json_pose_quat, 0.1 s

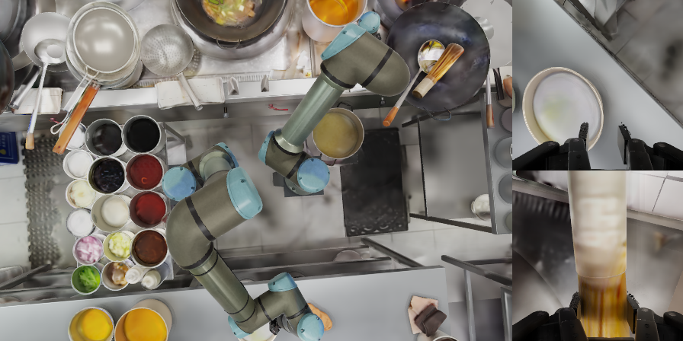R 559 -560 57, 7 -28 -96, -27 92 -29, 48. L -491 -81 273, -21 22 -95, 67 -67 -31, 34. Camera -13 9 1470, 4 -4 -100, -6 -100 4
{"right": {"position": [0.559, -0.560, 0.057], "rotation": [0.016, -0.141, 0.979, -0.143], "gripper": 0.048}, "left": {"position": [-0.491, -0.081, 0.273], "rotation": [0.145, -0.912, -0.378, 0.055], "gripper": 0.034}}

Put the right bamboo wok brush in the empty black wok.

{"right": {"position": [0.557, -0.559, 0.058], "rotation": [0.015, -0.139, 0.980, -0.143], "gripper": 0.008}, "left": {"position": [-0.491, -0.080, 0.275]}}
